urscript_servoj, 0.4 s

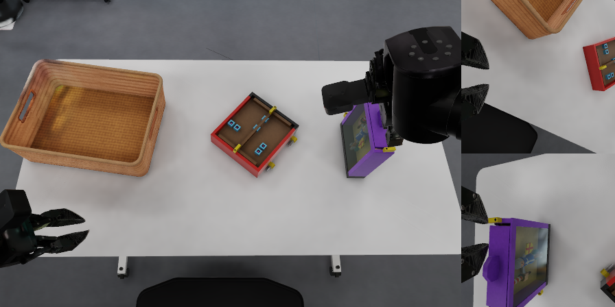R joints -125 -46 135 -109 -18 52 68, 473 -354 231, 2 -33 -94, 100 5 0, 28. L joints 74 61 57 -144 36 36 -40, 267 296 160, 29 -49 -82, -86 -52 0, 21. Camera 146 -6 872, 39 -1 -92, 2 -100 2
servoj([-2.1789, -0.8016, 2.3641, -1.9056, -0.3099, 0.9032, 1.1889]) # right
rq_move(180) # right
servoj([1.2917, 1.0661, 0.9991, -2.5078, 0.6291, 0.6347, -0.6966]) # left
rq_move(198) # left

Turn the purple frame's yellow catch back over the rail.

servoj([-2.2143, -0.8803, 2.3770, -1.9719, -0.3089, 0.8812, 1.1821]) # right
rq_move(184) # right
